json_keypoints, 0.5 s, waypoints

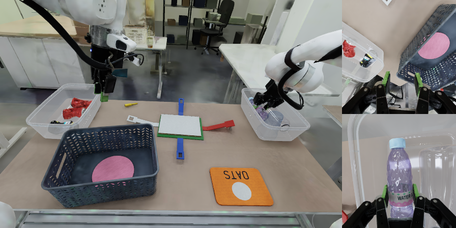R 619 -463 64, 25 17 -95, 0 -98 -18, 50. L 414 242 240, -17 20 -96, -77 -64 0, 48. Camera -82 23 555, 79 -4 -61, -1 -100 5
{"right": {"points": [588.3, -484.1, 177.8, 618.8, -428.7, 70.0, 618.9, -497.7, 57.3]}, "left": {"points": [434.6, 217.6, 355.4, 388.1, 220.1, 239.7, 440.4, 263.5, 239.6]}}

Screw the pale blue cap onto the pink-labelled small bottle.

{"right": {"points": [588.0, -482.1, 158.5, 618.8, -446.7, 47.1, 618.8, -476.0, 41.7]}, "left": {"points": [434.8, 217.5, 355.3, 388.0, 220.1, 239.7, 440.5, 263.6, 239.5]}}
